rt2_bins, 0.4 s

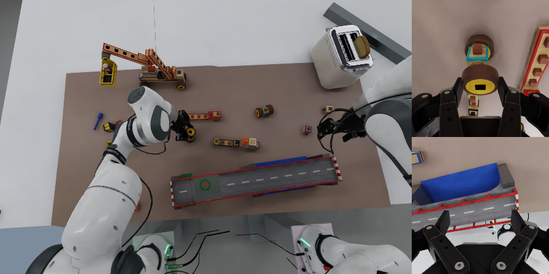R 450 -319 277, -25 4 -97, -15 -99 0, 87. L 549 193 86, -14 -42 -90, 99 -11 -10, 51. Camera 324 140 934, 23 -2 -97, -5 -100 1

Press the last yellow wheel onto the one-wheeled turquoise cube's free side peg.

0 128 128 128 128 128 128 0 126 129 128 114 116 129 221
